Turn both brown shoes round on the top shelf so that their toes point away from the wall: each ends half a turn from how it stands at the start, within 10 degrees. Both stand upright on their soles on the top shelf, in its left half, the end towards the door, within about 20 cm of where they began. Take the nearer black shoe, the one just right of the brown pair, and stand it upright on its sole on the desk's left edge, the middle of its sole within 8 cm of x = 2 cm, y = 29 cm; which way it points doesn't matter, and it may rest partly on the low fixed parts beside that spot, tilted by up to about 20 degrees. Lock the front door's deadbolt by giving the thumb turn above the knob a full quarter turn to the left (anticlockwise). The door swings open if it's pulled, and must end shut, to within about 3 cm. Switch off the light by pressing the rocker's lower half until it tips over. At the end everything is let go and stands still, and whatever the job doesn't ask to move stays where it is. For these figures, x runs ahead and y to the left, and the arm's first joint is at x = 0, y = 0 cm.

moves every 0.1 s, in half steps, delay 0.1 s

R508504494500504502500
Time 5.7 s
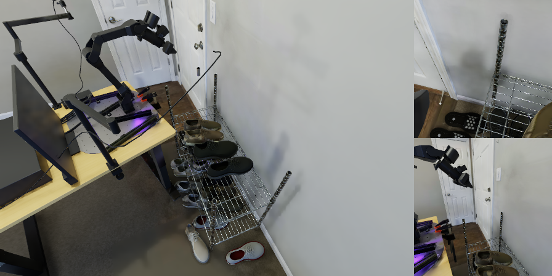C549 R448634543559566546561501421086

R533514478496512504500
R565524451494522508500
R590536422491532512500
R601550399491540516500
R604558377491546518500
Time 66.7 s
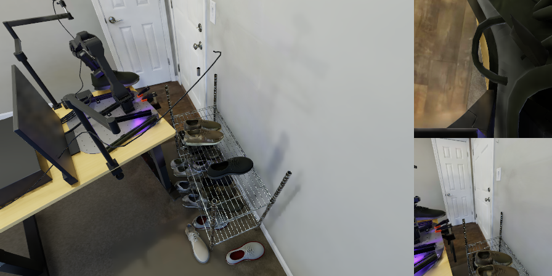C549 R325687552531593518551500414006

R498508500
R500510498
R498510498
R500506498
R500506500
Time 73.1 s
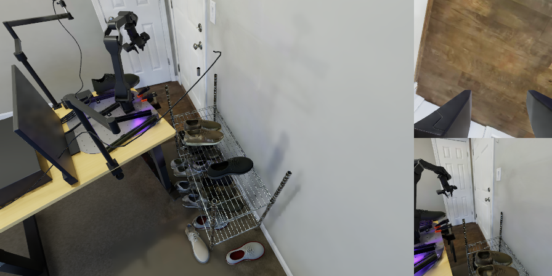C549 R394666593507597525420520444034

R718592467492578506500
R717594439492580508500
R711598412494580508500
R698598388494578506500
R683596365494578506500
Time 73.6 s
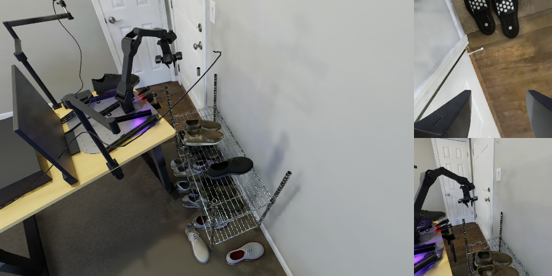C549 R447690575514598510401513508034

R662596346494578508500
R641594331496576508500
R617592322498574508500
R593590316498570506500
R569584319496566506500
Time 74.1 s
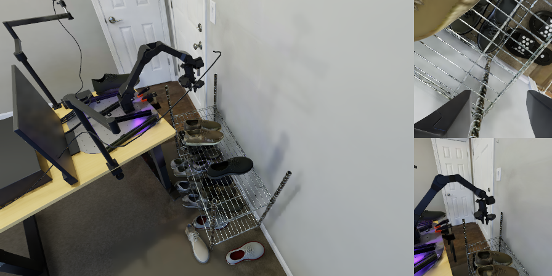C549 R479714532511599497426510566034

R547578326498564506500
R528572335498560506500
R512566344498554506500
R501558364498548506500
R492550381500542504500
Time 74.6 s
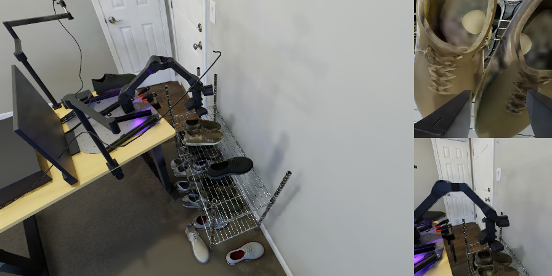C549 R485731493502600491466509593034

R487542403500534504500
R486534423500528502500
R489524447500520502500
R494514470500512502500
R499504488
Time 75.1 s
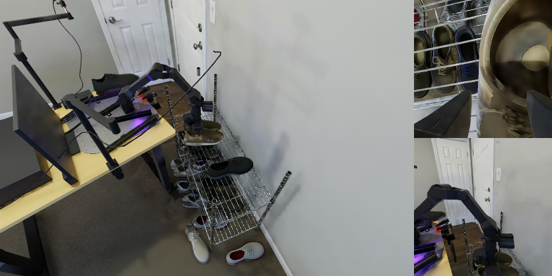C549 R482738476498600491487509599034

hold
hold
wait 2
R502512500
R502524498
R500520498
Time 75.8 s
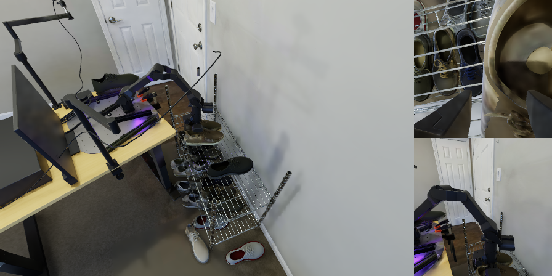C549 R482741475498600491487509599034

R502518498
R504524498
R502530498
R502530496500502500500
R504530496
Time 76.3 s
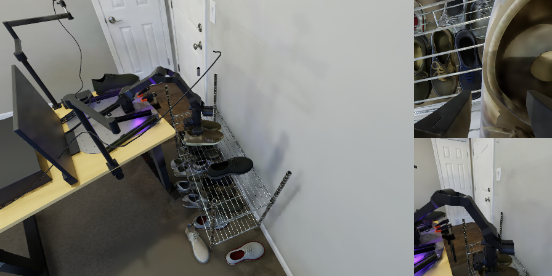C549 R482747475498600491487509599034

R504518498
R502518498
R502524498
R500528498
R500524498
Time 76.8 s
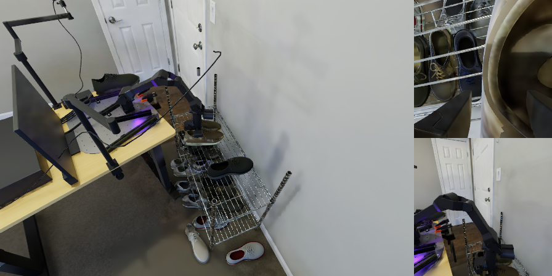C549 R483753475498600491488509599034

R500520496
R500516496
R500514498
R502514500
R500516500
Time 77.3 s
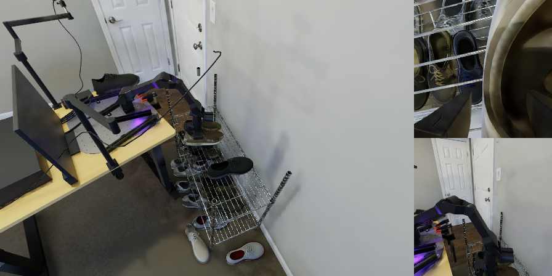C549 R483757474498600491488509599034

R500514498
R500512496
R500510498
R502510498
R502510498
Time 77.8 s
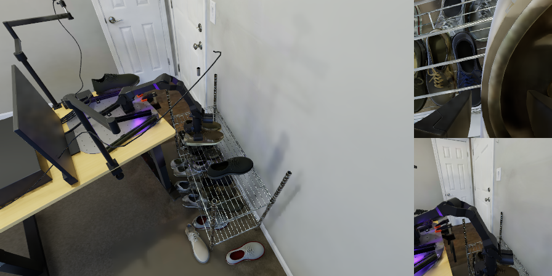C549 R482759474498600491488509599034

R502512500
R500512500
R502510498
R502510498
R500512498
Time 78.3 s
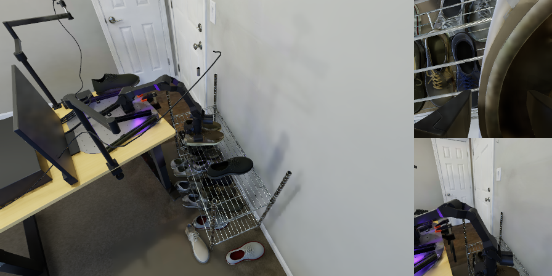C549 R482761474498600491488509599034

R500508498
R502508498
R502508498
R500508498
hold
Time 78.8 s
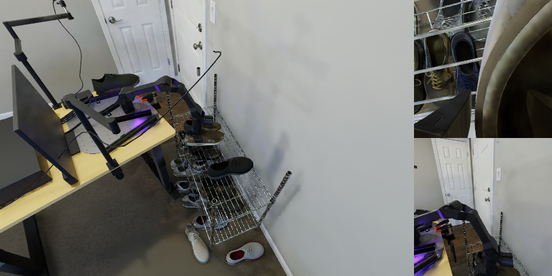C549 R482763474498600491487509599034

R500502498500502500466
R502500500500502498466
R500500498500502498480
R496502498500500500490
R500500500500500500491
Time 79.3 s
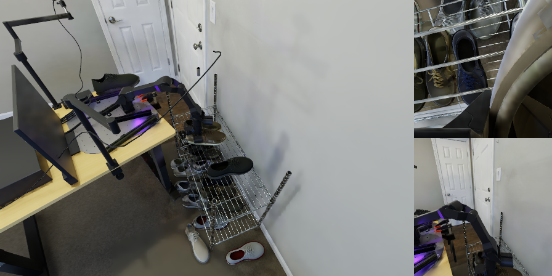C549 R483763473499600491488509599009

R498502500500500502491
hold
hold
hold
hold
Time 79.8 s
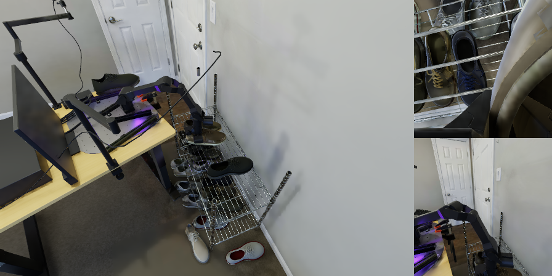C549 R483763473499600491488509599009

R500494500
R500486500
R500472500
R502458500
R506428500
R502406500
R508390504
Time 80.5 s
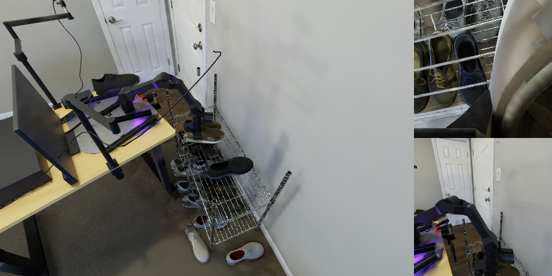C549 R482750473497600491488509599007

R512390509
R521392517506500498493
R529396523508500498493
R533402530510500499493
R534408534510500501493
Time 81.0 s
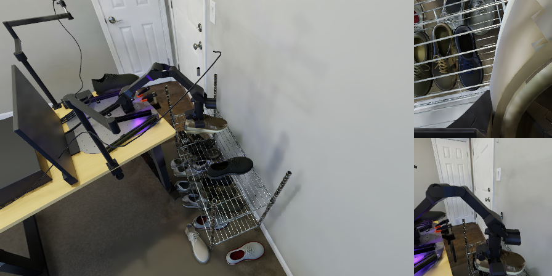C549 R488725477497600494488505599007

R527434523508500500493
R517456515
R508480506
R504492502
R504496502
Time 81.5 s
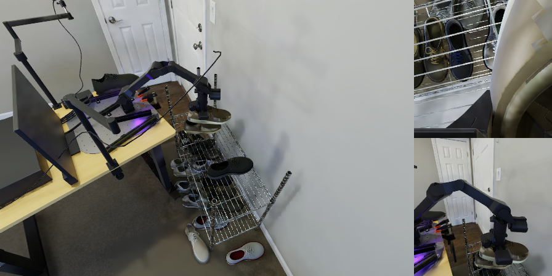C549 R491716481496600498488502599007

R504496502
R504496500
R504496500
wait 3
R500498500502478500493
R500500500502454500493
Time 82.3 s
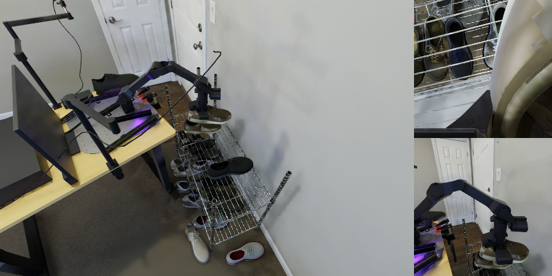C549 R492716481497600498486501599007

R500500500500420500493
R502498500500398498493
R500500500500386500493
R500498500500386500493
R500500500500388500493
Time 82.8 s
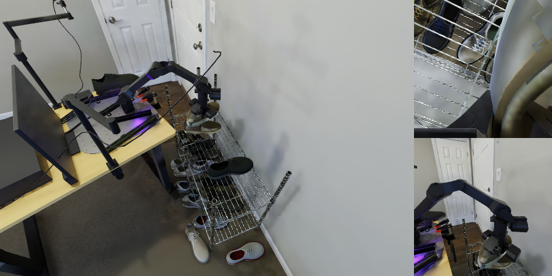C549 R492716481497600499416498554007

R502500500500388500493
R500500500500386500493
R500498500500386500493
R498500500500388500493
R498500500500388500493
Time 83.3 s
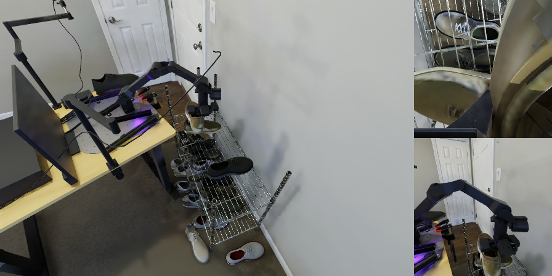C549 R493716481497600500409497460007

R500500500500388500493
R500500500500386500493
R500500500500386500493
R500500500500388500493
R500500500500410500493
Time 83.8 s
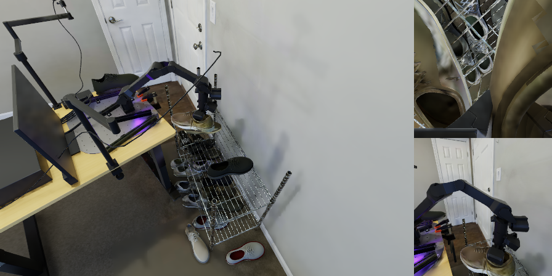C549 R492715482496600500483499401007

R498502500500432500493
R504510504500466500493
R507520510502488500493
R509520510
R510520508504502500493
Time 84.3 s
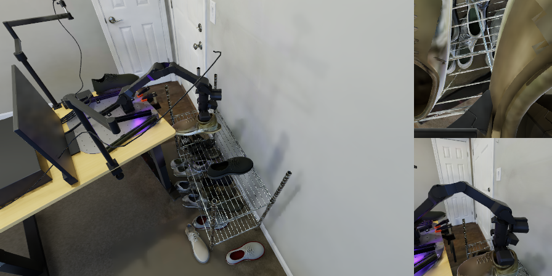C549 R493719483496600501513502401007

R510524508
R511526511504500502493
R511526513
R511524513504498500493
R509526510
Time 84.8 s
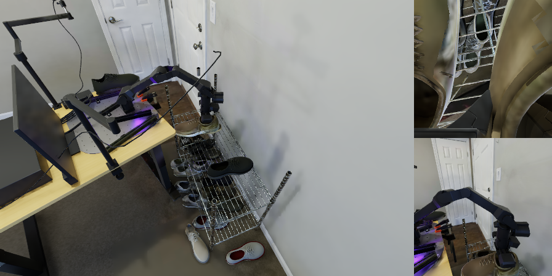C549 R496725486495600504513505401007

R509526510504500500493
R512524509
R510526508
R508528506502500500493
R508528506
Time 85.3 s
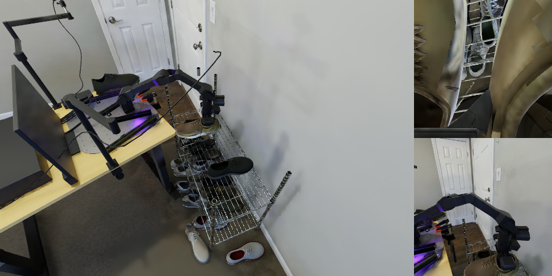C549 R498731488495600506513507401007

R508528506
R508528508502500502493
R506524506
R502524504
R500528500
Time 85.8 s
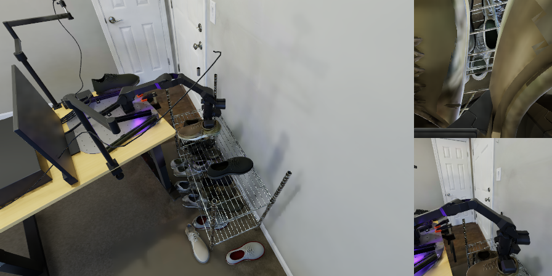C549 R499738489494600508513508401007

R500532502
R502530500
R500530500
R500528500
R500528500
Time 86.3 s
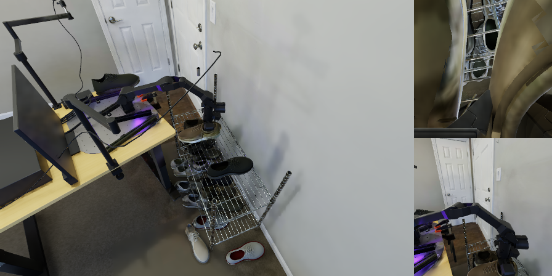C549 R499746490494600508513508401007

R500530498
R500530498
R500528500
R500526500
R500522500
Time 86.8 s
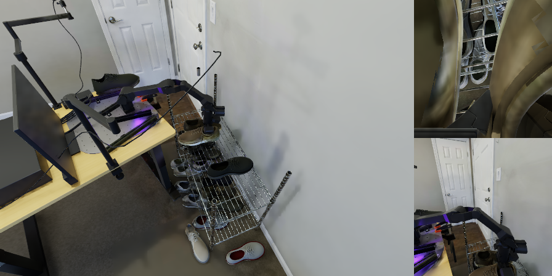C549 R499752490494600508513508401007

R500512500
R498514500
R500514500
R500516500
R500514500
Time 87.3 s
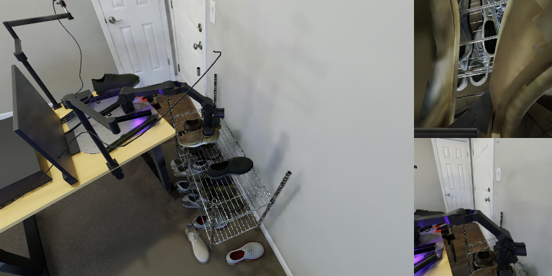C549 R498756490494600508513508401007

R502510500
R500508500
R500508500
R498512500
R500512500
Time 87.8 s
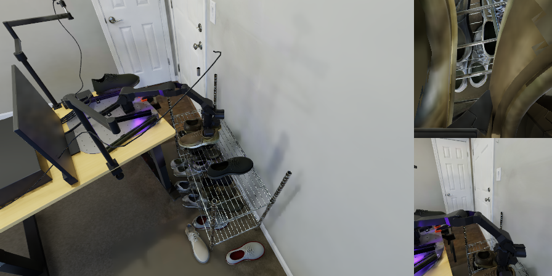C549 R498759490494600508513508401007

R500510500
R500506500
R500506498
R500508500
R500510500
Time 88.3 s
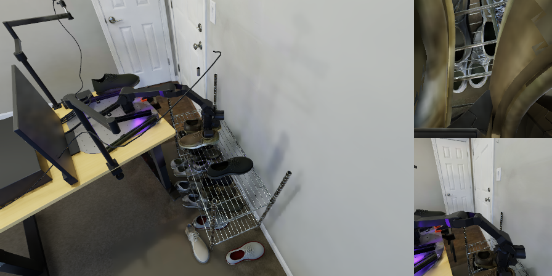C549 R498761490494600508513508401007

R500508500
R500510500
R500506500
R500506500
R500510500
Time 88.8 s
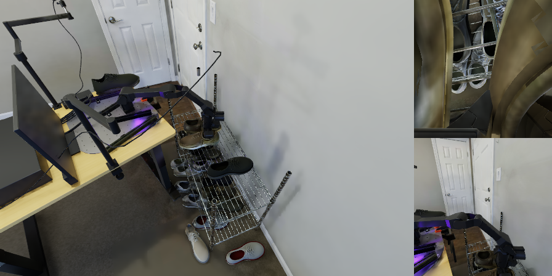C549 R498762490494600508513508401007

R500508500
R500504500
R498504500
R498504500
R498504500
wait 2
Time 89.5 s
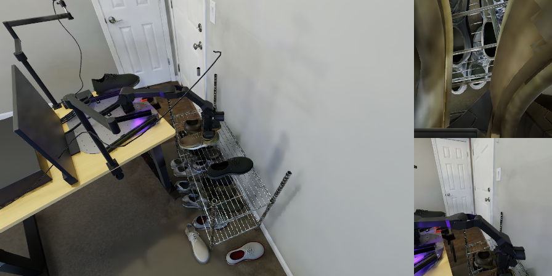C549 R499763490494600508513508401007

hold
hold
R500500500502500500527
R500500500502500500527
R500500500500500500523
hold
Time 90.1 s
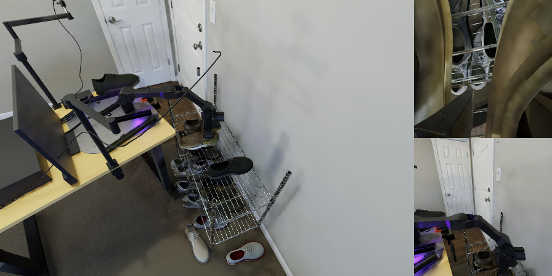C549 R499763489494600508512509401034

hold
hold
hold
R500494498
R500488498
R500472496
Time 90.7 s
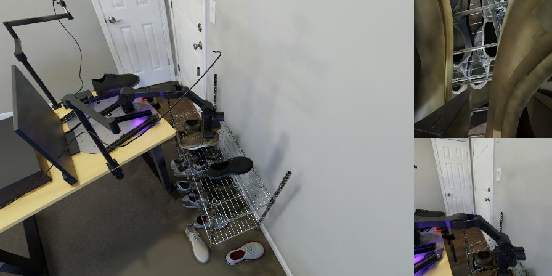C549 R499762490494600508512509401034

R500460496
R498448496
R502438496
R502426494
R502414492
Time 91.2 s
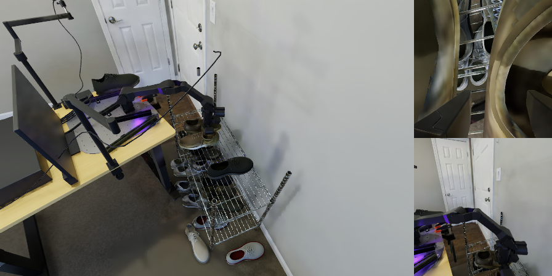C549 R499749489494600508512509401034

R500432494
R500454496
R498484498
R498496500
hold
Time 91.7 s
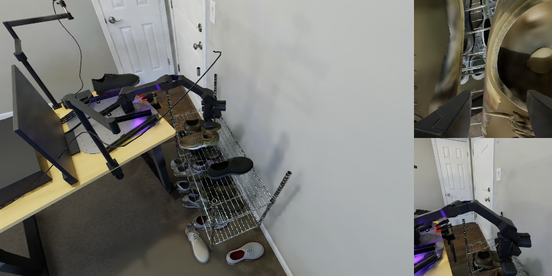C549 R500738488494600508512509401034

hold
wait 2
R498500504
R487500515496500500500
R470504533492502502500
R456504544488504501500
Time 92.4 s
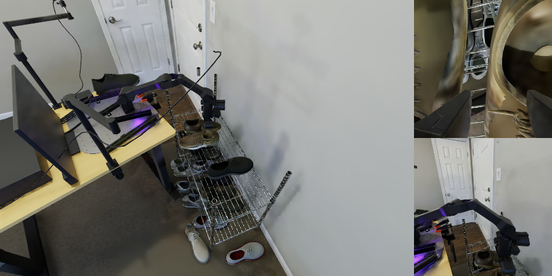C549 R497738491494600506513506401034

R445502549486504499500
R435500549486504497500
R432500543486502497500
R432502535488502497500
R443500523490502498500
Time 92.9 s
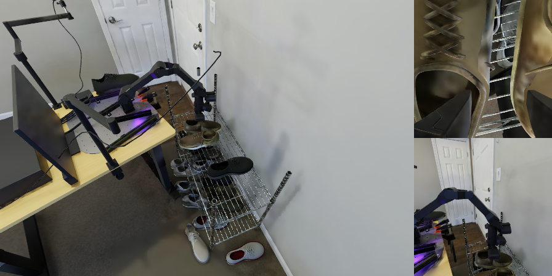C549 R482738502496600493511494401034

R463500512494502498500
R484500503
hold
hold
hold
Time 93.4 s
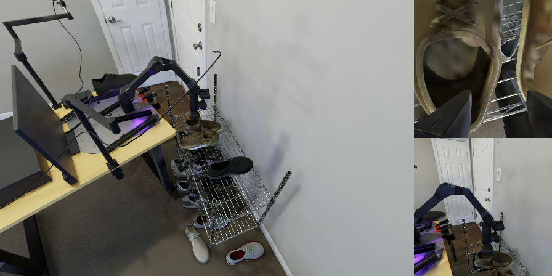C549 R477738503497600491509491401034

hold
R500512498
R500524498
R500520500
R502518500
R502524498
R502530498
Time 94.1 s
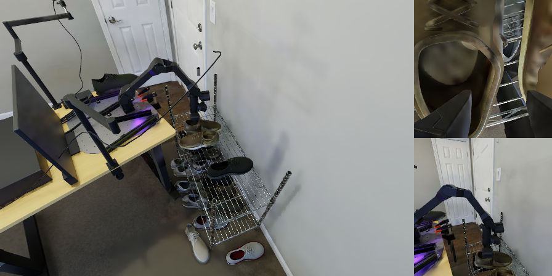C549 R477743503497600491509491401034

R500532498
R502530498
R502520498
R500518498
R502522498
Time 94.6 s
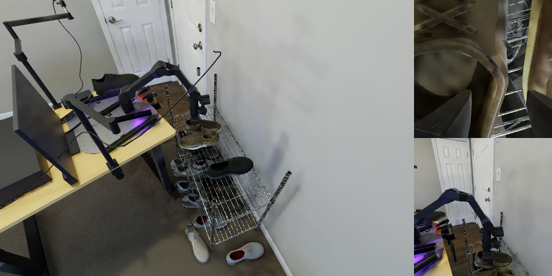C549 R477749502497600491509491401034

R500526498
R500524498
R502520500
R502516500
R502514500
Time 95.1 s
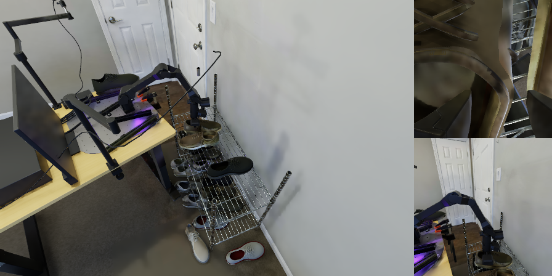C549 R477754502497600491509491401034

R500516498
R502514498
R500512500
R502512500
R500512500
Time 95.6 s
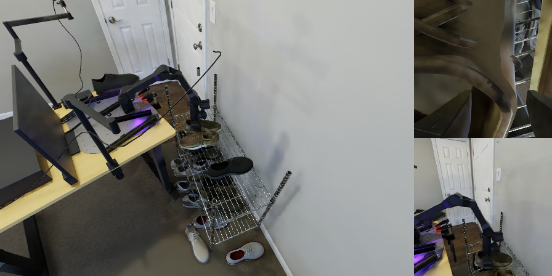C549 R477758501497600491509491401034

R500510498
R500510500
R500506500
R500506498
R500508500
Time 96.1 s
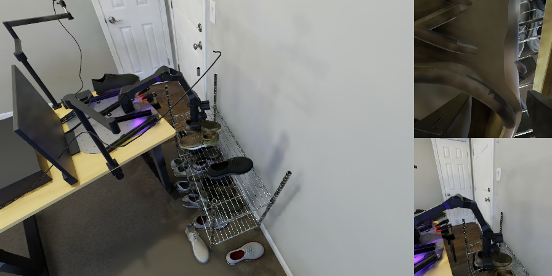C549 R477759501497600491509491401034

R500510500
R500510500
R500510500
R502506500
R500508498
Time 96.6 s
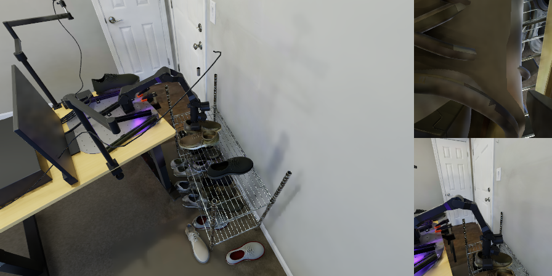C549 R477762501497600491509491401034

R502508498
R500506500
hold
R500500500500500500466
R500502500500500500466
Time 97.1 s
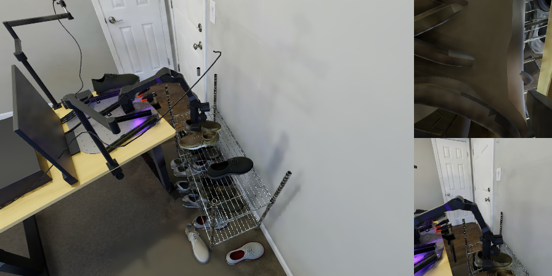C549 R477763501497600491509491401018

R500502500500500500481
R500500500500500500493
R500500500500500500494
R500500500500500500494
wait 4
R500492500
R500486500
R500470500
R502456500
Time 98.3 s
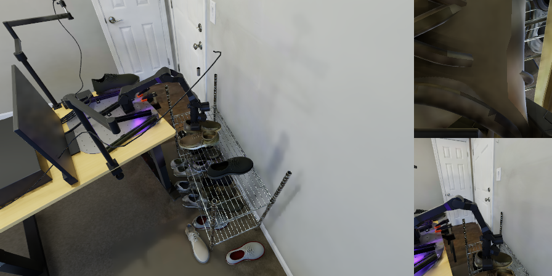C549 R476761501497599491509491401006

R502424500
R502400500
R508390506
R511392513
R523396525506500500494
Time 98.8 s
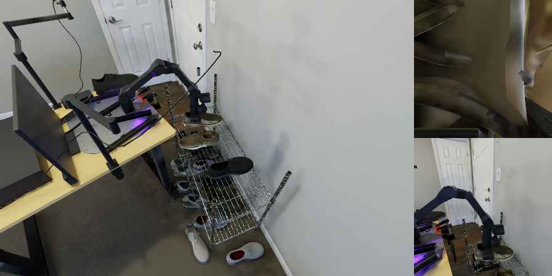C549 R478738502497599491510491401006

R530398538510500501494
R534406544510500501494
R534412548510500501494
R524436535508500500494
R519458523506500498494
